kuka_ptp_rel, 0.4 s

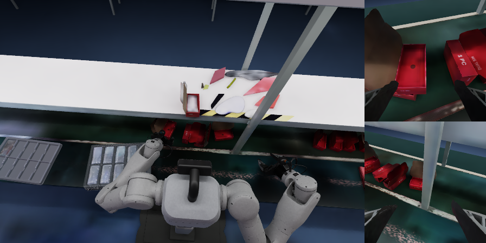R joints -130 -64 168 -130 16 47 82, 257 -399 354, 77 31 -56, 39 -92 3, 82. L joints 95 -48 -70 -120 -52 44 23, 454 161 159, 73 -23 -64, -30 -95 0, 82. Camera -174 42 1321, 54 2 -84, 7 -100 2

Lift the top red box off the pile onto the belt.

L: PTP_REL {A1 -5.38, A2 -2.75, A3 4.43, A4 6.48, A5 2.59, A6 -0.89, A7 -1.36}
L: GRIP(40.9)
